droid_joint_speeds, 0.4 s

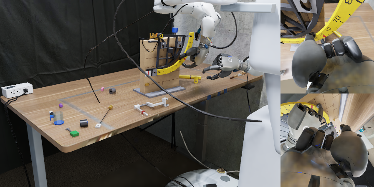R joints -94 -66 -23 -119 -100 -21 -47, 287 -79 119, 86 29 -41, -15 -64 -76, 31, tips -81 -143 223, -79 -183 224, -38 -138 130, -17 -140 127, 0 -149 119. L joints -29 10 100 -110 65 -59 -52, 446 -72 166, 97 12 -22, -10 -62 -78, 26, tips -54 153 218, -56 190 220, -22 149 125, -2 151 121, 15 158 110. Camera -520 1135 496, 69 -64 -32, -68 -73 0

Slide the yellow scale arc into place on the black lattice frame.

[0.00, 0.00, 0.00, 0.00, 0.00, 0.00, 0.00, 0.68, 0.000, 0.000, 0.000, 0.000, 0.000, 0.000, 0.000, 0.000, 0.000, 0.000, 0.000, 0.000, 0.000, 0.000, 0.000, -0.06, 0.04, 0.06, -0.05, 0.00, 0.05, 0.05, 1.00, 0.000, 0.000, 0.000, 0.000, 0.000, 0.000, 0.000, 0.000, 0.000, 0.000, 0.000, 0.000, 0.000, 0.000, 0.000]
